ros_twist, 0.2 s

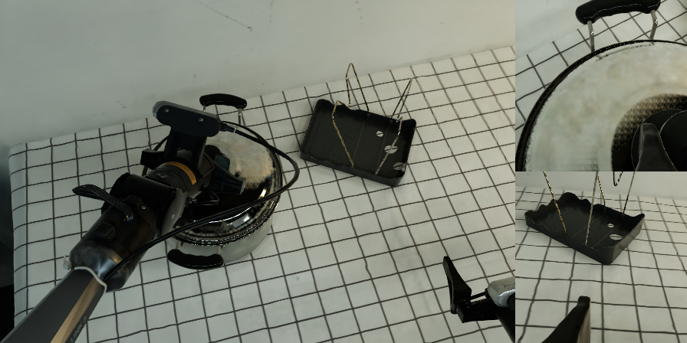R 171 -310 153, 94 -6 -33, -3 -99 11, 100. L 401 40 190, 60 -38 -71, -54 -84 -1, 36. Camera 25 59 816, 47 -12 -87, -24 -97 0

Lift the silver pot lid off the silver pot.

right_twist: {linear: {x: 0.000, y: 0.000, z: 0.000}, angular: {x: 0.00, y: 0.00, z: 0.00}}
right_gripper: {position: 0.100}
left_twist: {linear: {x: -0.001, y: -0.002, z: -0.001}, angular: {x: 0.00, y: 0.00, z: 0.00}}
left_gripper: {position: 0.000}
